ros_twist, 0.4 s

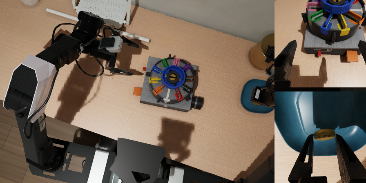R 355 -384 36, 3 0 -100, -12 -99 0, 31. L 373 96 160, 5 -91 -41, -100 -4 -2, 94. Camera 99 21 929, 22 5 -98, 21 -98 0

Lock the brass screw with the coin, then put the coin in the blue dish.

right_twist: {linear: {x: 0.000, y: 0.000, z: -0.020}, angular: {x: 0.00, y: 0.00, z: 0.00}}
right_gripper: {position: 0.020}
left_twist: {linear: {x: 0.000, y: 0.000, z: 0.000}, angular: {x: 0.00, y: 0.00, z: 0.00}}
left_gripper: {position: 0.094}
